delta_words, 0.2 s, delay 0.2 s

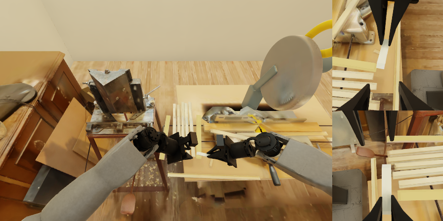R 183 639 239, -75 66 8, 13 2 99, 11. L 95 618 238, 74 68 3, 5 -1 -100, 35. Base. Head 0 56. Camera 823, 1 81 58, 100 -1 0

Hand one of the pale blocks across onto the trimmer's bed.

R up 5 away 6 tipaway 1 ccw 9 tipleft 2 close 11 L right 0 tipaway 0 close 1 B500500500
